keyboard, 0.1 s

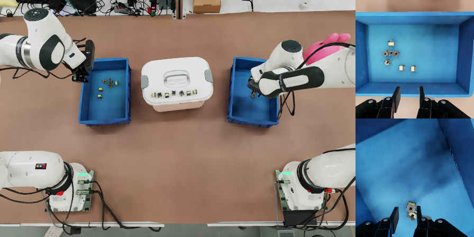R 395 970 496, -1 100 -2, -85 0 53, 32. L -419 828 503, 0 100 -1, 6 -1 -100, 34. Camera 1040, -1 94 35, 100 1 0

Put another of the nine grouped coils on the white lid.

R> f2 x1 L> x1
